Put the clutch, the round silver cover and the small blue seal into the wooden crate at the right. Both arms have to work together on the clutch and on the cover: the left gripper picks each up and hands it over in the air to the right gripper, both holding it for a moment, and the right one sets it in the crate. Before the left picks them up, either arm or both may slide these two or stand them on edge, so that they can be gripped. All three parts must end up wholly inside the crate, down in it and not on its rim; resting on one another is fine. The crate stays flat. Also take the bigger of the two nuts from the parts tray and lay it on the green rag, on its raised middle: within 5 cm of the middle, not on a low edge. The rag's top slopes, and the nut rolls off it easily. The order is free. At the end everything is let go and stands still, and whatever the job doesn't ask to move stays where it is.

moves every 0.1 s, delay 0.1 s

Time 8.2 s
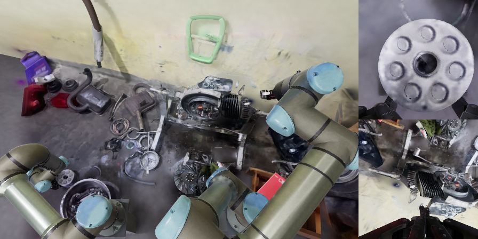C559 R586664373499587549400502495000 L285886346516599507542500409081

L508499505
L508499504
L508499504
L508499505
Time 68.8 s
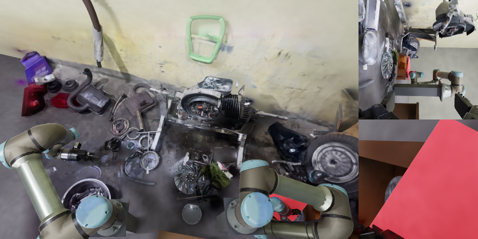C559 R685877293561579492422562509088 L368823369600500493500400500087

R487495502
R490487501
R494471501
R499459500
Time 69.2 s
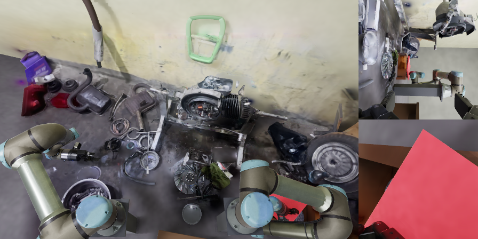C559 R681874294561579492422561510088 L368823369600500493500400500087

R501447500
R500442500
R500441500
R500443500
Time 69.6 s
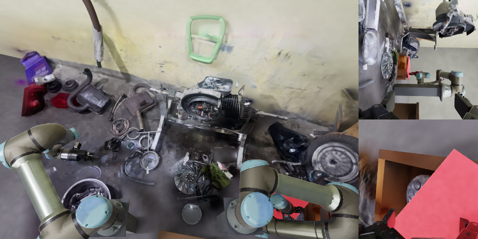C559 R681855294561579492422561509088 L368823369600500493500400500087

R500453500
R500460500
R500479500
R500491500
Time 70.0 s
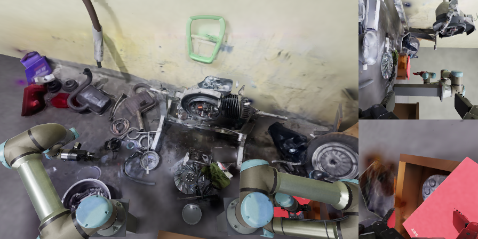C559 R681838294561579492422561509088 L368823369600500493500400500087

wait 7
R499500504500498500500
R497502517501495501500
R492504536502489502500
R485506556502484504500
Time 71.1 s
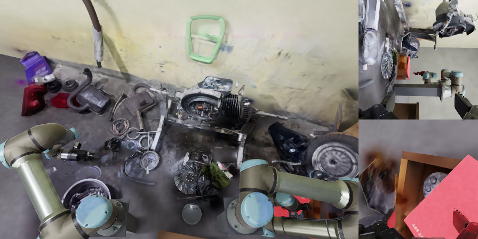C559 R680838297560580495421561507088 L368823369600500493500400500087

R477507571503478505500
R467508584503474507500
R455508592503470508500
R441508598503468509500
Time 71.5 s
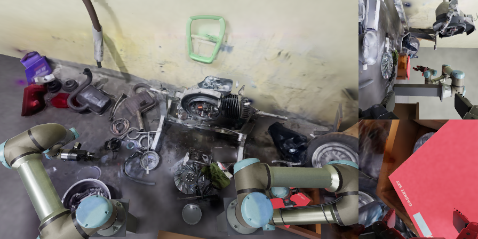C559 R670841323553584514417555487088 L368823369600500493500400500087

R425509598503465509500
R411508593503463510500
R398507584502462510500
R388506573501462511500
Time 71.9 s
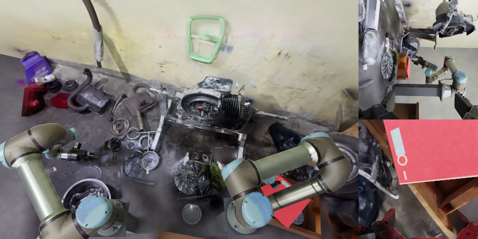C559 R641844356532588535425546453088 L368823369600500493500400500087

R380505559500462511500
R377504544500463511500
R378502528499465510500
R383501514499467510500
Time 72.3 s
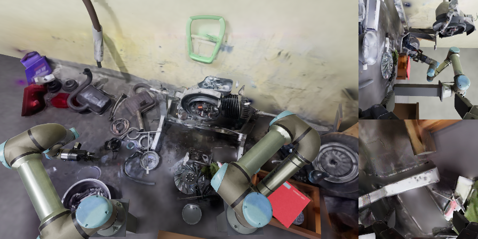C559 R597847375500591542449536422088 L368823369600500493500400500087

R391499502498469509500
R403499493498473508500
R417498488498476507500
R434498486498481506500
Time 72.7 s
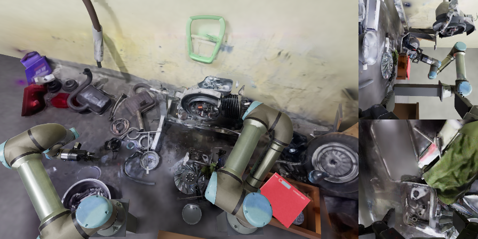C559 R559847374475590535477529407088 L368823369600500493500400500087

R452497487499486504500
R471498492499492502500
R487498496500496501500
R496499499
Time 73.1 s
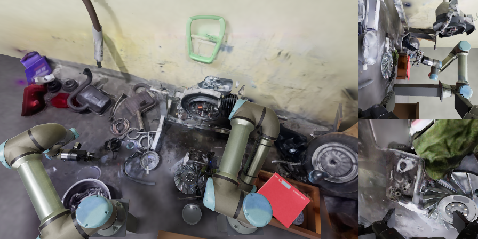C559 R543847369466590528491527404088 L368823369600500493500400500087

hold
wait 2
R500502503501498498500
R497511510504491494500
R493522521507481488500
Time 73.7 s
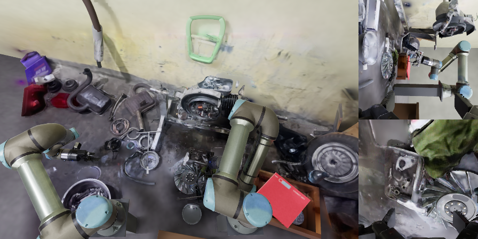C559 R542847369466590528494528404088 L368823369600500493500400500087

R485532532511471483500
R475537543515463478500
R461537554519458475500
R445533562521454473500
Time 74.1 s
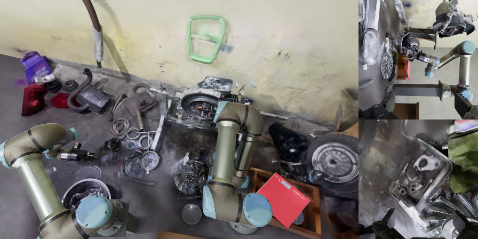C559 R536858382475591532535539415088 L368823369600500493500400500087

R426525566523452472500
R408515564525451472500
R391504556526453473500
R381494543526457475500
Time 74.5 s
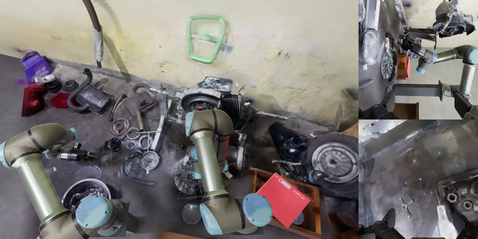C559 R507866404482586547586537465088 L368823369600500493500400500087

R377486529525462478500
R382481515523467481500
R396480504520473485500
R418482496515480489500
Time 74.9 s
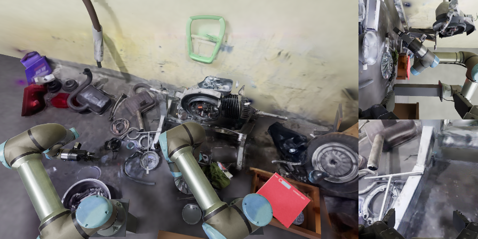C559 R464860413476574563597516518088 L368823369600500493500400500087

R449489494509488494500
R477496496504495497500
R495501498
hold
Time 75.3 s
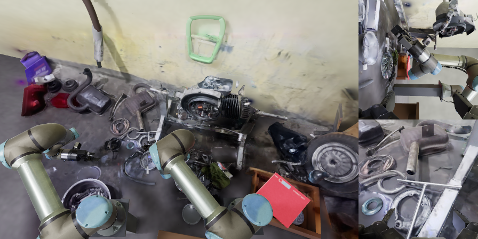C559 R447856412472568568594506533088 L368823369600500493500400500087

hold
hold
hold
hold
hold
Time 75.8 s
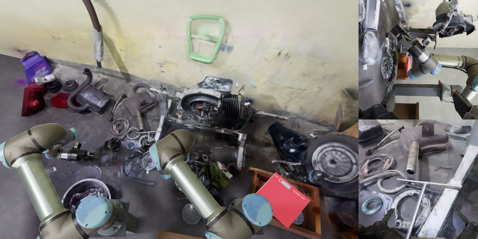C559 R447856411472568568594505533088 L368823369600500493500400500087

hold
R496502502499499499500
R485508507498495498500
R470517512496491496500
R455523517495486495500
R445526518494483493500
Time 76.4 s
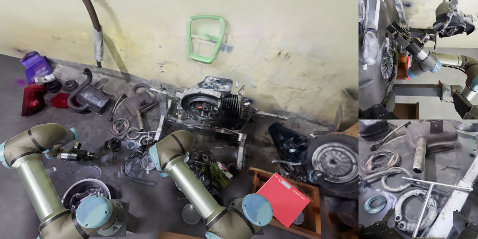C559 R440860414470571564592503540088 L368823369600500493500400500087

R438525519493481493500
R437521516493480493500
R439516513493480493500
R445510508493481494500
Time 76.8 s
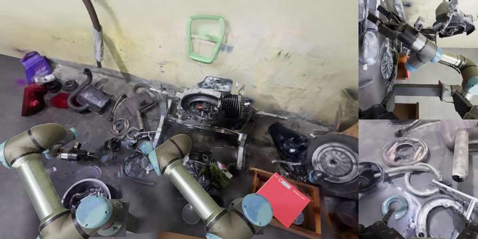C559 R418868420463578550580499560088 L368823369600500493500400500087

R453505504494484495500
R464502502495487497500
R478501500497492498500
R490500500499496500500
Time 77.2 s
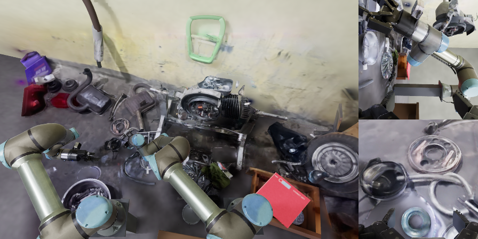C559 R402870421459584537567500574088 L368823369600500493500400500087

R498500499
hold
hold
hold
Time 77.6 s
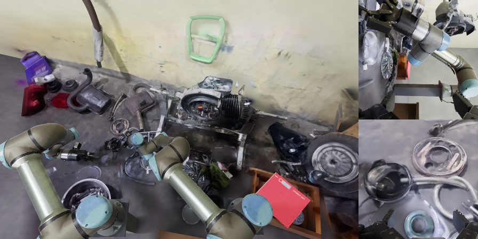C559 R400870421458584536565500576088 L368823369600500493500400500087

R500507499499500500494
R500513498499500500494
R499517498500500500495
R499512499
R499512499
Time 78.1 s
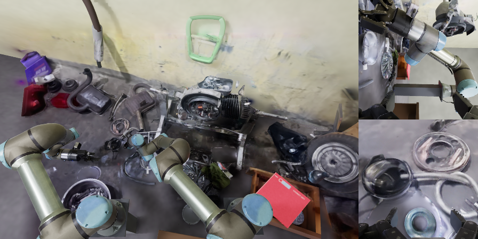C559 R400875420459584535565500576082 L368823369600500493500400500087

R499513498
R499516498
R499514498
R499514499
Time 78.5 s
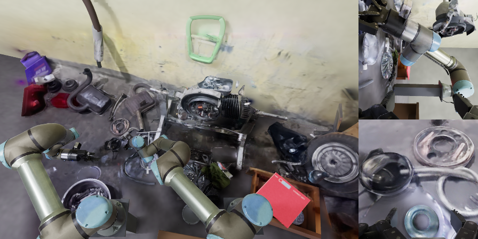C559 R400880420459584536565500576082 L368823369600500493500400500087

R499515499
R499513500
R500511500
R500509500
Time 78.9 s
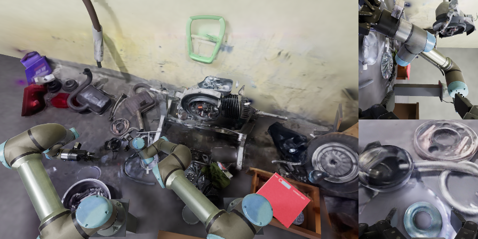C559 R400885420459584536565500576082 L368823369600500493500400500087

R500508500
R499506500
R499504501
R499502501
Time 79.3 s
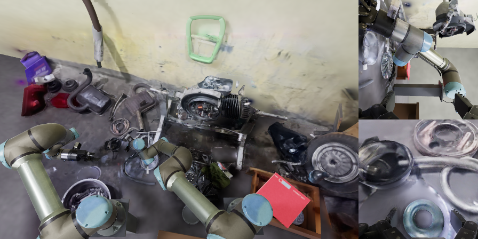C559 R400887419459584536565500576082 L368823369600500493500400500088

hold
hold
R500499500500500500460
R500499500500500500460
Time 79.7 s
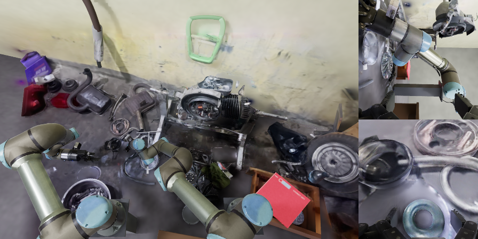C559 R400888420459584536565500576082 L368823369600500493500400500088

R499499501500500500460
R498496503500500500460
R499498502500500500460
R501502498500500500460
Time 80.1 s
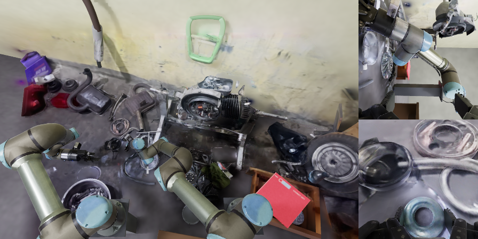C559 R400888420459584535565500576064 L368823369600500493500400500088

R499499501501500500460
hold
hold
R501503498
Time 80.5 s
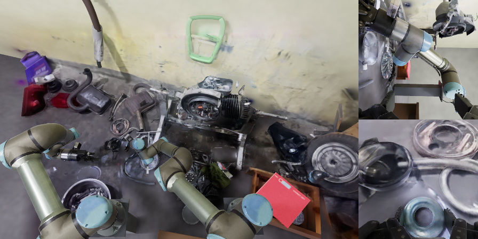C559 R400887420459584536565500576064 L368823369600500493500400500088

R501502498
hold
hold
R499498502
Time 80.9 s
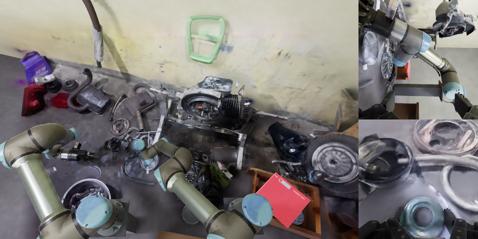C559 R400888419459584536565500576064 L368823369600500493500400500088

R499498502
R499496501
R501496499
R500485500
